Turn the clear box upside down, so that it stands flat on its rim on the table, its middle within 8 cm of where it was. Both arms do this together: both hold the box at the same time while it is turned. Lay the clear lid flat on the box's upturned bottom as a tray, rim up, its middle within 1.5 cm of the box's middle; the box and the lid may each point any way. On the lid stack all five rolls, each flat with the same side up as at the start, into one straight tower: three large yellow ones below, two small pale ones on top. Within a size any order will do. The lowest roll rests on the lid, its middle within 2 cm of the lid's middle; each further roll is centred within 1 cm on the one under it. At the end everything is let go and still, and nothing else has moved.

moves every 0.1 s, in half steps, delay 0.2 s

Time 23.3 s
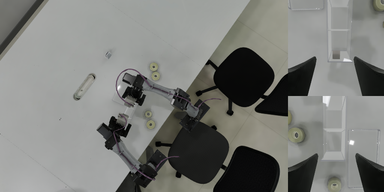C584 R482842279469572438409497541081 L464840240523581554591501460080

R514528493497502490500 L520528495493498495500
R514524493497502490500 L517522494494498496500
R514520493498502492500 L517520494494500496500
R513518494498502492500 L517520494494500496500
R514518493498502492500 L517520494494500496500
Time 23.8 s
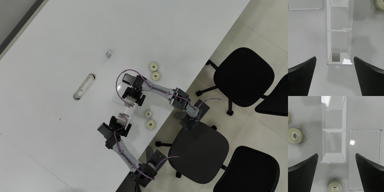C584 R482844278470572438409498542081 L465843240523581554591500460080

R513518494498502492500 L512516497
R510514497497502495500 L505510497
R506508499 L501506497
R503504501 L501504497
hold
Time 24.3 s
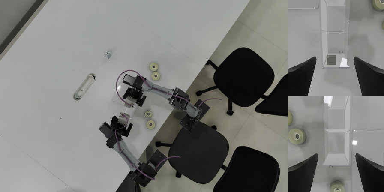C584 R483846277471572437409501542081 L467845240525581552591498459080

hold
hold
hold
R501500502500500500460 L500498500500500500460
R501500502500500500460 L500498500500500500460
R501500502500500500460 L500498500500500500460
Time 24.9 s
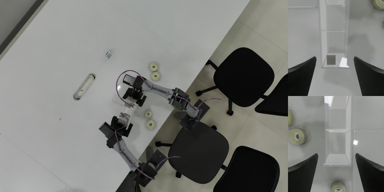C584 R483846277472572437409501542073 L467845239525582552592498460071

R501500502500500500460 L500498500500500500460
R501500502500500500460 L500498500500500500460
R501500502500500500460 L500498500500500500460
R501496502503500505490 L501494502503500505490
R504490503505500511490 L503488501505500511490
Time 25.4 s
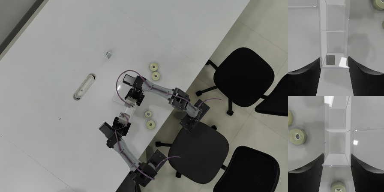C584 R483846277472572437409501542054 L467845239525582552592498460053

R511480504511502523490 L506478504511502523490
R515472504516504534490 L509470505516504534490
R520472506522506541490 L511470510521506543490
R528472507523506542490 L517470512523506544490
R533476509524508542490 L519478516525508543490
R534480510524510542490 L519482516524510542490
